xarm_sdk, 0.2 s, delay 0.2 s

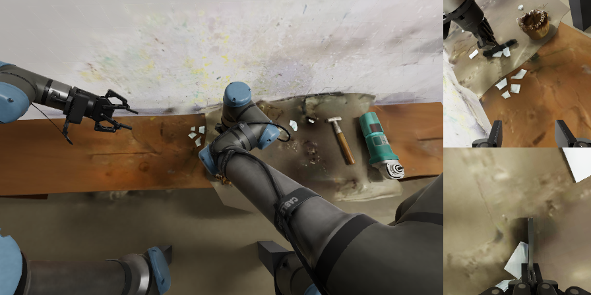R 528 -91 23, 0 0 -100, -37 -93 0, 5. L 546 259 181, -6 -73 -68, -78 46 -43, 55. Camera 240 -38 736, 33 -2 -95, -4 -100 1
right.set_servo_cartesian([528.4, -90.9, 22.6, 180.0, 0.3, -21.5])
right.set_gripper_position(45)
left.set_servo_cartesian([545.6, 258.6, 181.1, -148.0, -36.5, -141.3])
left.set_gripper_position(538)

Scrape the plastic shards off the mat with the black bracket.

right.set_servo_cartesian([537.1, -65.8, 21.9, 179.7, 0.1, -18.9])
right.set_gripper_position(0)
left.set_servo_cartesian([545.6, 258.6, 181.1, -147.9, -36.4, -141.3])
left.set_gripper_position(547)
